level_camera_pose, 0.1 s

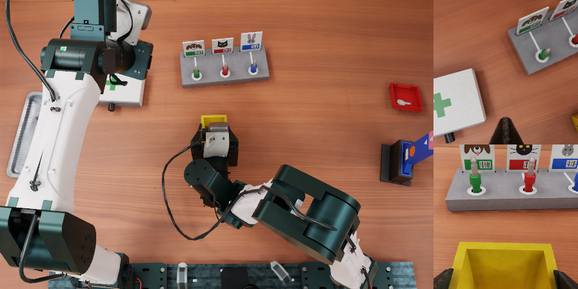R -13 837 319, -3 26 96, 100 0 3, 61. L -162 652 409, 18 82 55, 95 0 -31, 0. Camera 897, -1 95 32, 100 1 0
R497709330497526596600500503061 L460663352518582555595500469000

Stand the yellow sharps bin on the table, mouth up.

R497709330497527596600500504078
